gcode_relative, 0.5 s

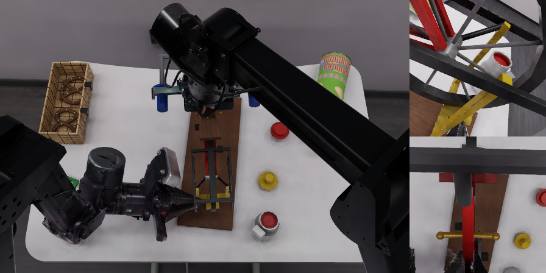R 371 -5 211, 25 0 -97, 6 -100 1, 8. L 231 16 86, 6 -94 -33, -89 -20 41, 0. Camera 2 0 866, 42 0 -91, 0 -100 0

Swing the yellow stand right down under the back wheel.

T1 G91 G1 X-1.7 Y1.1 Z-6.0 A0.4 B0.3 C0.1 S0.0
T2 G91 G1 X-12.5 Y27.9 Z11.4 A0.1 B-0.6 C0.3 S0.0
